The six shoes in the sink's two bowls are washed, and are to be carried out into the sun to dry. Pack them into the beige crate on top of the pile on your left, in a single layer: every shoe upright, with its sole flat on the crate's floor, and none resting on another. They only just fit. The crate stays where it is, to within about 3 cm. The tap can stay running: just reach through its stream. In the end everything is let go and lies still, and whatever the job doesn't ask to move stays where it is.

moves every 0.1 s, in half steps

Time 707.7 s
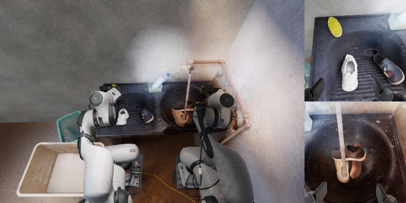C559 R588727381501589546600500497089e574675231 L436726384502588547600500497089e454676234

L521514512498514500500
L544528525496528502500
L584552547494550501500
L614570564492568501500
L641584577490580499500
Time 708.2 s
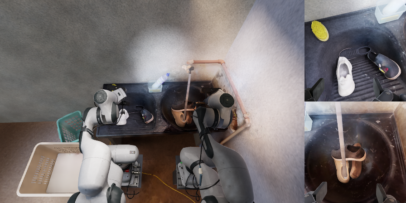C559 R588727381501589546600500497089e574675231 L444731387507589545598503479089e448672238

L654592583490584499500
L660592587490582501500
L660588589490580501500
L659582591490576503500
L661580591492574503500
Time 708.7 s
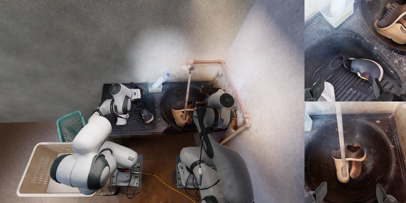C559 R588727381501589546600500497089e574675231 L473748398527591531575501433089e433655265

L663578592494570503500
L665578590494568501500
L668578584496564502500
L670578582498562502500
L675576577498558502500
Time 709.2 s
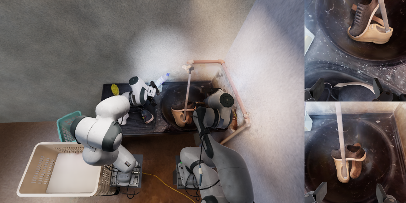C559 R588727381501589546600500497089e574675231 L507763410537592513537498407089e446648302

L677576573500558502500
L682574565498556500500
L685572556496556500500
L690570552496552498500
L690570550494548497500
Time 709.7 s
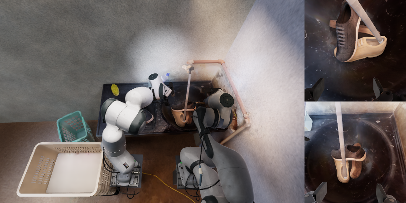C559 R588727381501589546600500497089e574675231 L535775417537593502508499400089e468654322

L679568557494538495500
L668566562495532493500
L642558565497522494500
L620550565495516493500
L590536558495510493500
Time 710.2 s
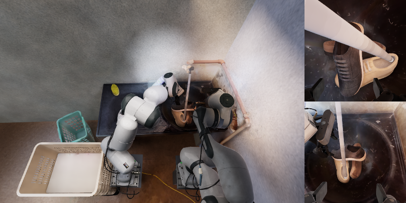C559 R588727381501589546600500497089e574675231 L564789425537593494489498401089e486670338

L571524548495508493500
L547508533495504493500
L532498519495504493500
L521492510495502493500
L516488504495502493500
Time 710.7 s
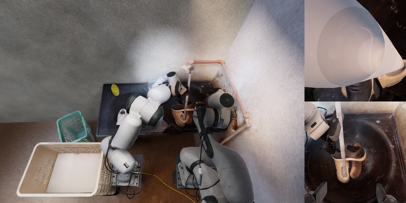C559 R588727381501589546600500497089e574675231 L570792430538592493487498401089e490677343

L514488501494502495500
L512488499494502495500
L510492501
L506496501
hold
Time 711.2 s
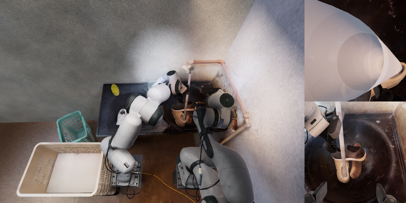C559 R588727381501589546600500497089e574675231 L571790431540591491487496401089e490678344

hold
hold
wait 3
L506514499
L512530497
L520544498
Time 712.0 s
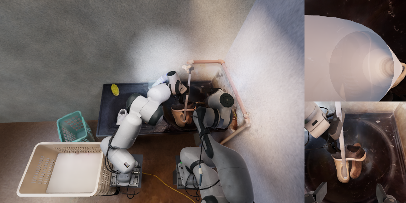C559 R588727381501589546600500497089e574675231 L572792430540591490486495401089e491679345

L524554501
L528558503
L528560505
L526556505
L526550505506500499500
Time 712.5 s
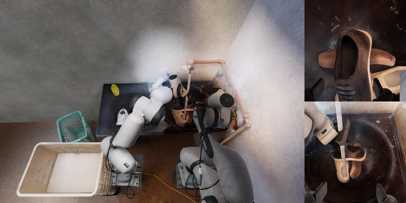C559 R588727381501589546600500497089e574675231 L576802427540591488486493401089e494684347

L521540506506500499500
L519534506506498499500
L513520509506498499500
L509512509506498499500
L505504511
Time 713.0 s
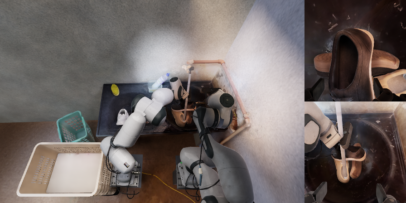C559 R588727381501589546600500497089e574675231 L579807427540591488485494401089e495687348

L503502510
L503500510
L501502510
L501502506
hold
